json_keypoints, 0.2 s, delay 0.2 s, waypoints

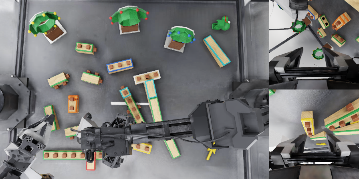R -116 -10 71, -15 -49 -86, 96 -28 -1, 51. L -46 230 164, 80 -44 -41, -10 57 -81, 52. Camera -7 -11 712, 9 -1 -100, 2 -100 1
{"right": {"points": [-97.9, 48.1, 174.8, -149.8, -0.3, 71.7, -81.6, -20.4, 71.3]}, "left": {"points": [-142.4, 283.1, 213.2, -49.9, 250.6, 135.1, -42.9, 209.4, 193.8]}}

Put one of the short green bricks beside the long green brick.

{"right": {"points": [-48.9, 33.2, 232.9, -104.2, -4.3, 127.0, -36.7, -29.3, 125.0]}, "left": {"points": [-99.1, 264.7, 218.0, -18.7, 243.7, 124.2, 3.0, 202.9, 179.8]}}
